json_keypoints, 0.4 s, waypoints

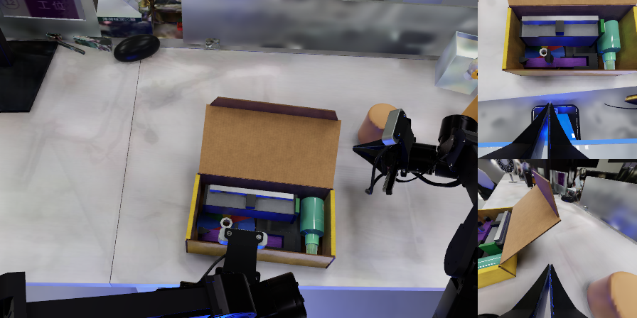R 496 -273 95, 32 86 -39, 94 -34 3, 0. L 214 -40 93, 53 -2 -85, -4 -100 0, 0. Camera -4 -1 857, 51 -3 -86, 6 -100 7
{"right": {"points": [457.3, -377.0, 141.6, 486.8, -270.1, 94.8, 505.5, -276.9, 95.3]}, "left": {"points": [150.8, -37.1, 195.1, 213.7, -49.8, 93.2, 214.6, -29.8, 93.2]}}

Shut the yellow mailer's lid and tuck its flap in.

{"right": {"points": [461.3, -366.8, 133.8, 491.5, -257.7, 92.7, 510.2, -264.7, 92.9]}, "left": {"points": [150.7, -37.2, 194.9, 213.7, -49.9, 93.0, 214.6, -29.9, 93.0]}}
